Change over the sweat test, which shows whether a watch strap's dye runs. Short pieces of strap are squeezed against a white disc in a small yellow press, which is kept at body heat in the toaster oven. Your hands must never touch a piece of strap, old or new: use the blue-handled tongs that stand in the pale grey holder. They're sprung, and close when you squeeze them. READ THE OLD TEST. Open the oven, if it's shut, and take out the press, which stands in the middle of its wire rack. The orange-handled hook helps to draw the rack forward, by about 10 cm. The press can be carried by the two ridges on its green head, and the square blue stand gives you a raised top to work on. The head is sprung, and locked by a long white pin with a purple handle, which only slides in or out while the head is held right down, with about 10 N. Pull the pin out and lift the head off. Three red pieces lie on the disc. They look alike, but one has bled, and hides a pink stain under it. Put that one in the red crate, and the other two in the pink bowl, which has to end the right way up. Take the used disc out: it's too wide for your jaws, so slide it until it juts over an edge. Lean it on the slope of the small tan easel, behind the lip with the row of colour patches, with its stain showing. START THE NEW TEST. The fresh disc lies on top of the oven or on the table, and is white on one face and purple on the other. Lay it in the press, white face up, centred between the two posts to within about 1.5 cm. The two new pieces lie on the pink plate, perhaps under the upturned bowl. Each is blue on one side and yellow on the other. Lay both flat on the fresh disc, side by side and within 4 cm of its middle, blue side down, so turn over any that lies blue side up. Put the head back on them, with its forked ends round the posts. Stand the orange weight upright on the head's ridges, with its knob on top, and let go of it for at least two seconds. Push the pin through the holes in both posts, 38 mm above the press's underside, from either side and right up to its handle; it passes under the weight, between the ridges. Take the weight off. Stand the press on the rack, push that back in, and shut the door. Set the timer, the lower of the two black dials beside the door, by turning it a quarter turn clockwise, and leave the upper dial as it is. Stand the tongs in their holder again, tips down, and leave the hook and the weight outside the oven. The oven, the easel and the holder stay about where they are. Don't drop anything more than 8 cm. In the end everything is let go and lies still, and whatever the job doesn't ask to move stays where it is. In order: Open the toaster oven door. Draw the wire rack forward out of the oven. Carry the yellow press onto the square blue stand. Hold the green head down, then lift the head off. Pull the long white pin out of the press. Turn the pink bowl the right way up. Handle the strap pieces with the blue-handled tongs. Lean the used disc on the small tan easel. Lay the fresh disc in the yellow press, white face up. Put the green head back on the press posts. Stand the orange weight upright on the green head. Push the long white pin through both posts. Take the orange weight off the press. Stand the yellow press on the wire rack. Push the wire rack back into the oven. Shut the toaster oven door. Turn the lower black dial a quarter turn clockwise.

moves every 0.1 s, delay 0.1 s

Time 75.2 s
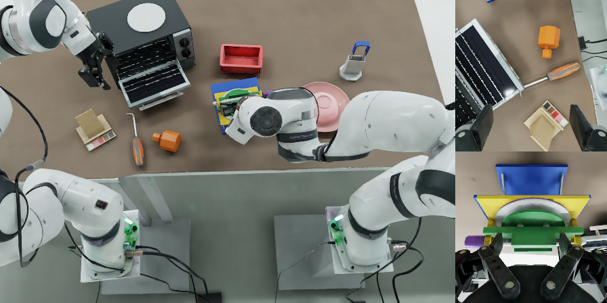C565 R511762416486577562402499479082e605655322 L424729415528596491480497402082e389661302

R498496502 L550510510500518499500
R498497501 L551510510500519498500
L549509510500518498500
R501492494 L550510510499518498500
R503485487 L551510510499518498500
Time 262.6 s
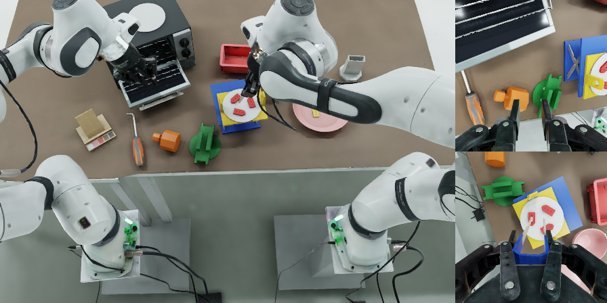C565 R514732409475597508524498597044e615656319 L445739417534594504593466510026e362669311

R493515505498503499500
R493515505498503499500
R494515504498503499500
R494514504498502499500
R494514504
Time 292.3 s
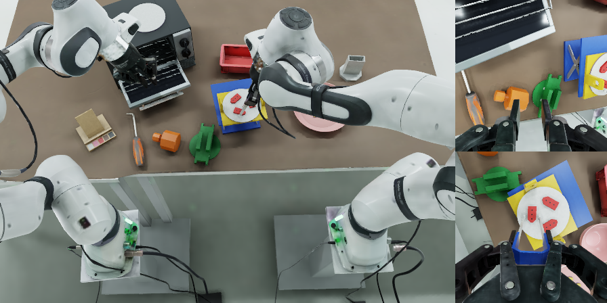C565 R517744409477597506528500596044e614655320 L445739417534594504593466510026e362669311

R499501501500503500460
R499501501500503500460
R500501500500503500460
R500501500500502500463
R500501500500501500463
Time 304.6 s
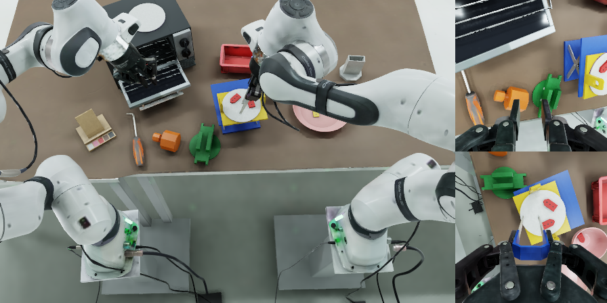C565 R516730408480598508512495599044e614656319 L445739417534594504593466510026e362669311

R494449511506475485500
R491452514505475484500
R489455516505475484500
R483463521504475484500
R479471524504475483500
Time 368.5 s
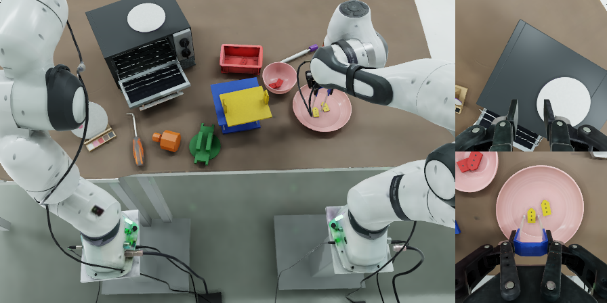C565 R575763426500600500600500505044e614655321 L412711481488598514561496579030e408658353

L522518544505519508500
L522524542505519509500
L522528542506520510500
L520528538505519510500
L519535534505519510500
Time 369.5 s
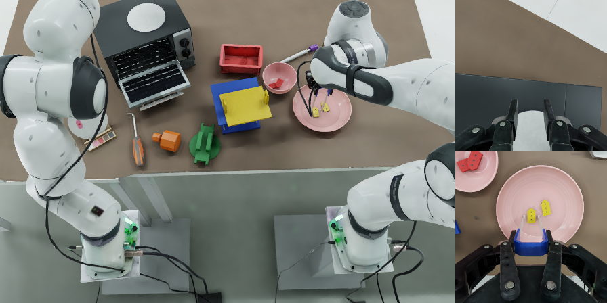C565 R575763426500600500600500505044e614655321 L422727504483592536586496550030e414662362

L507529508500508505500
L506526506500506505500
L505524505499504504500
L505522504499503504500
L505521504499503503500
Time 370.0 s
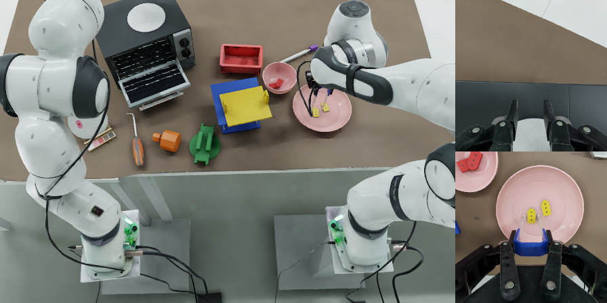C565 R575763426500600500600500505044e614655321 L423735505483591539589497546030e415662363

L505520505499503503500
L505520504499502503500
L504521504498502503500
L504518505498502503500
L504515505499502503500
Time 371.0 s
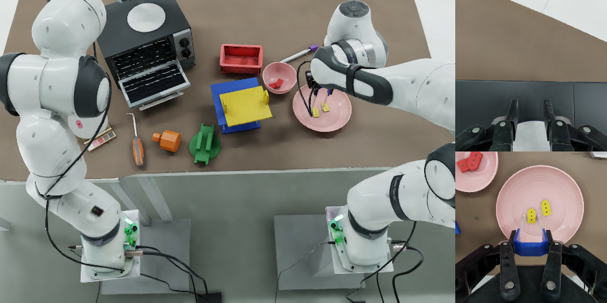C565 R575763426500600500600500505044e614655321 L423740505482591538590499544030e415663364

L503507505
L501502504
L499497504
L498495503
L498496501
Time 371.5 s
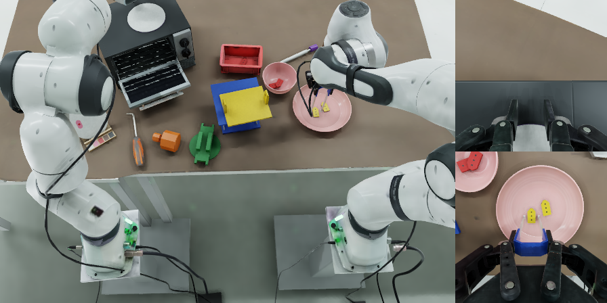C565 R575763426500600500600500505044e614655321 L424742506481590538590500543030e417664365

L498498500
hold
L500501498
L500501498
L500501498
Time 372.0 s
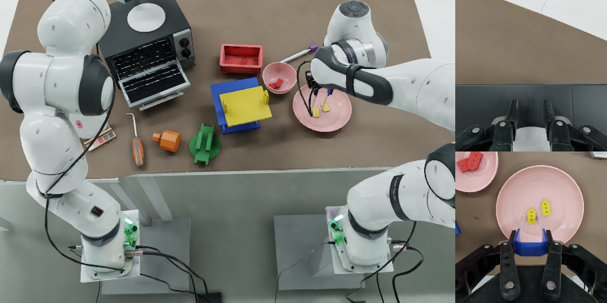C565 R575763426500600500600500505044e614655321 L424742507481590539590500543030e417664365

hold
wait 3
L501504500
L501509500
L501510498
L502509496
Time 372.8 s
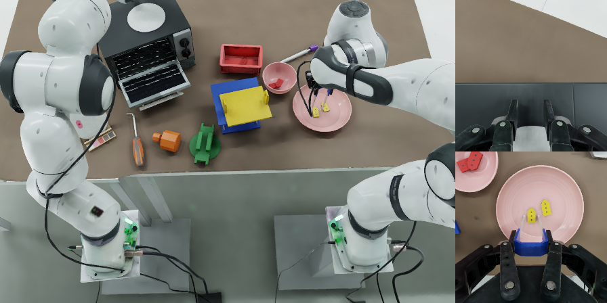C565 R575763426500600500600500505044e614655321 L424743506481591537590501543030e417664365

L503508495
L503506493
L503506492
L503506490
L505505485
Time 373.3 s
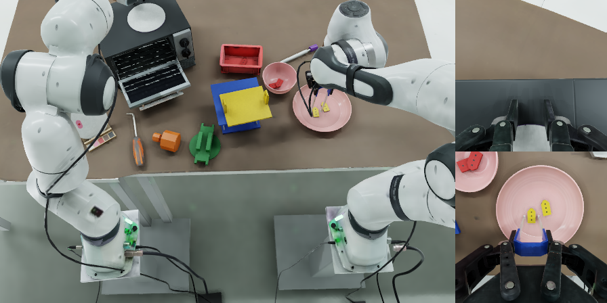C565 R575763426500600500600500505044e614655321 L425745506480591537591503542030e417664365

L507504478
L510504472501499498500
L511504466501499497500
L511504464501499497500
L511504463501499497500
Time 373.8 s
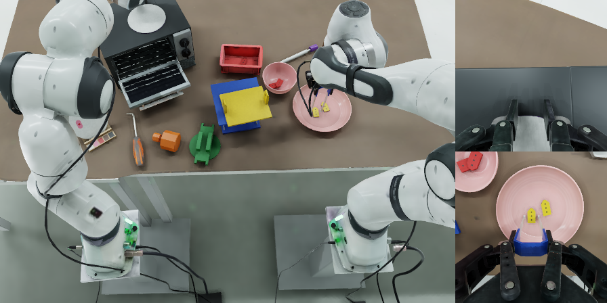C565 R575763426500600500600500505044e614655321 L428745501479590537590503542030e417662362

L511504463501499497500
L511504464501499497500
L509504470501499497500
L508504472
L507504474
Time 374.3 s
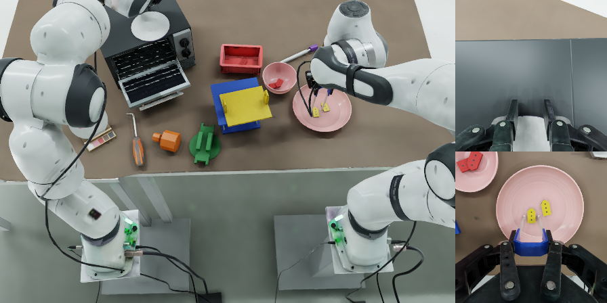C565 R575763426500600500600500505044e614655321 L431745494480590537590503543030e414660357

L506504478
L507504478
L507504478
L507504478
L507504478
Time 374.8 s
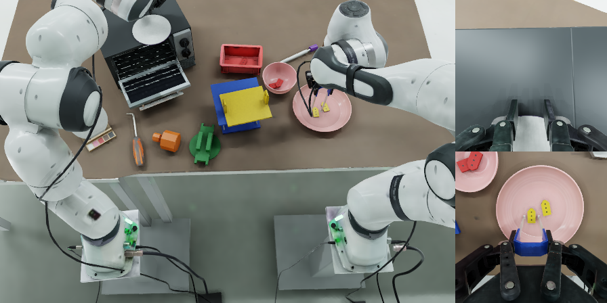C565 R575763426500600500600500505044e614655321 L432745491480590538590502543030e413659354

L507504477
L507504477
L506504479
L505504481
L504504484
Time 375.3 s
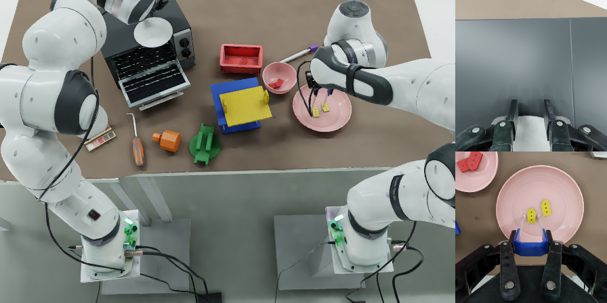C565 R575763426500600500600500505044e614655321 L434745488480590538590502543030e412658352

L503504485
L502504487
L501504490
L500504495
L499503498
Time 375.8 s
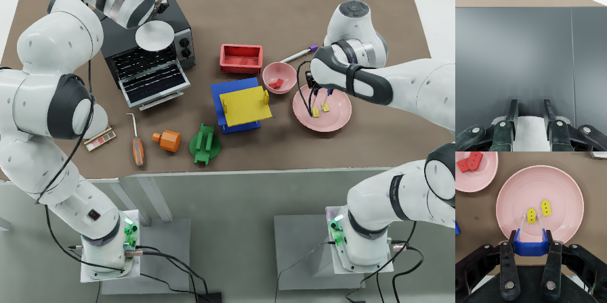C565 R575763426500600500600500505044e614655321 L435745484481590538590500543030e411657350

L499503501
L498503502
L498503502
L498503502
L498503502
L498503502
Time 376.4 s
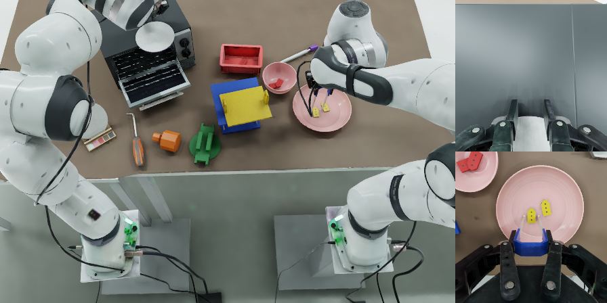C565 R575763426500600500600500505044e614655321 L435745484482590539590500543030e410657349

L499503502
L499503502
L499503502
L499503502
L499503502
L499503502
L499503502
L499503502
L499503502
L499503502
L499503502
L499503502
L496493507
L494483512
L493469515500503503500
L496456517501507505500
L503445512503513508508
L507440506505518511508
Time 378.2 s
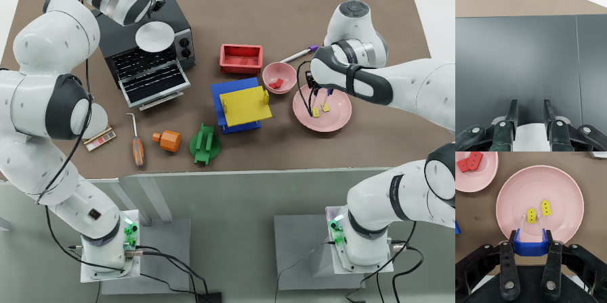C565 R575763426500600500600500505044e614655321 L432741486480590538591503541031e410657349

L510440495506521514507
L512440486506522515500
L513443478505523515500
L514447472505523516500
L514454466504522516500
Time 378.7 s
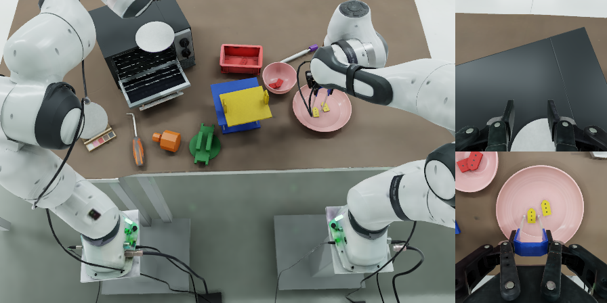C565 R575763426500600500600500505044e614655321 L435724485473582550596522516038e407656342

L514459462504522517500
L515466459504522517500
L515471457504521518500
L515479455504521518500
L515485455503520519500
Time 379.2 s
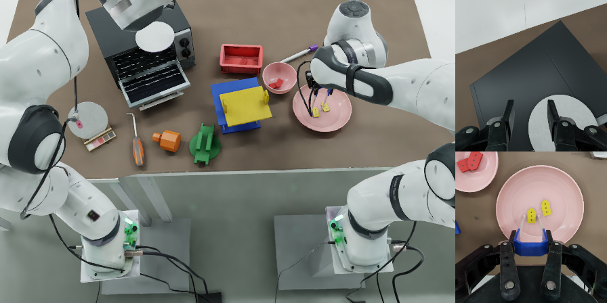C565 R575763426500600500600500505044e614655321 L441717473468573560590544494038e402655332

L514492456503520519500
L513497458503519520500
L511503461503518521500
L510506463503517521500
L509510467503517521500
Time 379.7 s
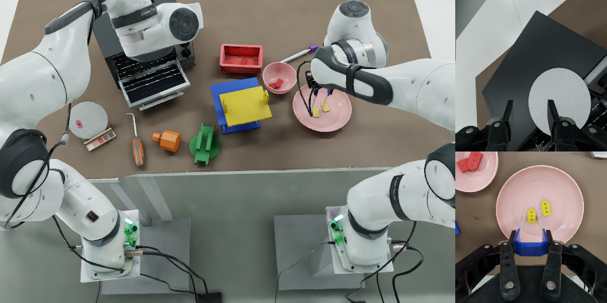C565 R575763426500600500600500505044e614655321 L447723460464563569571566477038e398655325

L509512470503517522500
L507515474503516522500
L506516477502515523500
L506517481502514523500
L506518485503513524500
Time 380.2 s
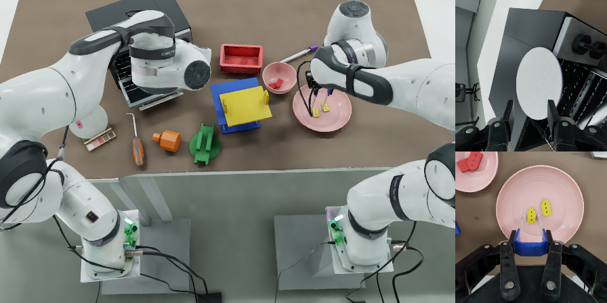C565 R575763426500600500600500505044e614655321 L450735451461552576543583466038e399655323

L505517494503512522500
L504518502502510520500
L501511514502507513500
L499503523502503508500
L497495528502501503500
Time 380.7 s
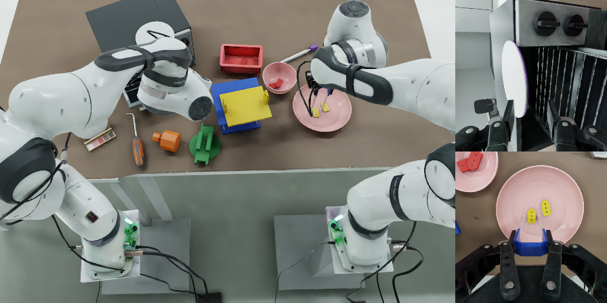C565 R575763426500600500600500505044e614655321 L449746450460542581518591462038e403655326

L496491529
L499488528
L503487522502500498500
L505487520502501497500
L506487519502501497500
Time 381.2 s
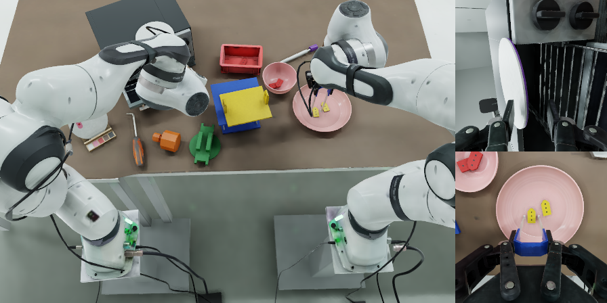C565 R575763426500600500600500505044e614655321 L445748455458541581516591461038e405654329

L506488520502501497500
L504488520502500498500
L504488521503500498500
L505488520503501498500
L507488518502501497500
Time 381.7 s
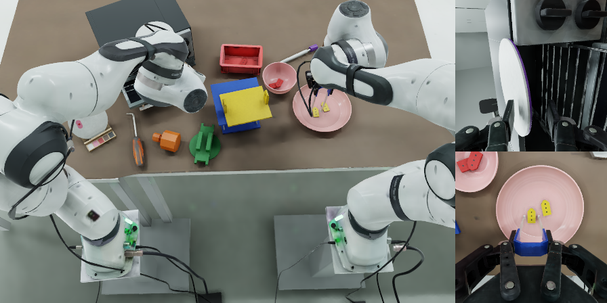C565 R575763426500600500600500505044e614655321 L444748458459541581515591461038e405654331

L508487515502501497500
L508486513502500497500
L508485512503500498500
L508485512503500498500
L507488510
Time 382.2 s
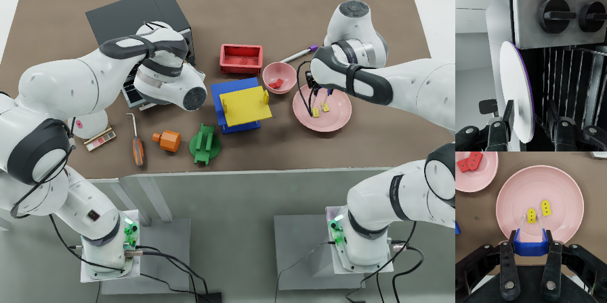C565 R575763426500600500600500505044e614655321 L444747460459541582516591462038e406654332

L505492507
L503497503
L502500500
L502501499
L501501498
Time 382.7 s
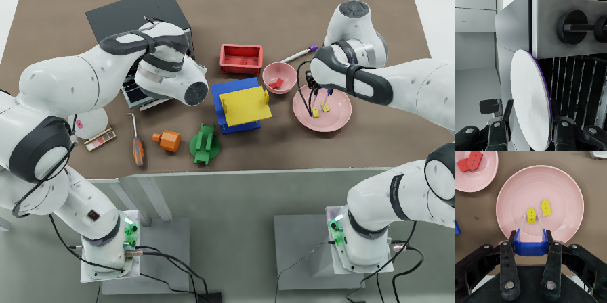C565 R575763426500600500600500505044e614655321 L445745462459540582517592464038e406655333

hold
hold
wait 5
L500499495
L501499491
L502499487
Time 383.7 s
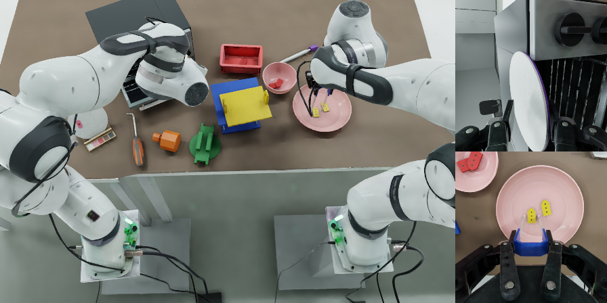C565 R575763426500600500600500505044e614655321 L446745462460540582517591463038e406655333

L501499484
L499499485
L497497487
L496496489500499500462
L495495490500499499462
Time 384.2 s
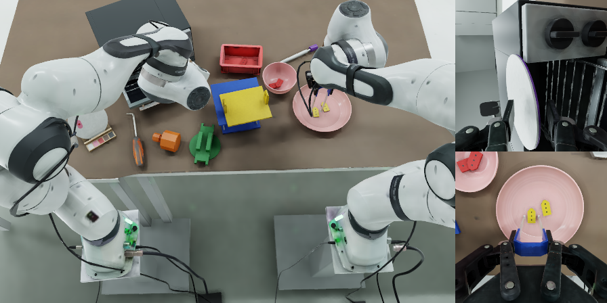C565 R575763426500600500600500505044e614655321 L448746460461540583517592463037e406655333

L495495491500499499464
L495495491499499499480
L495499491499499500487
L495505491497499500489
L496510493497499501490
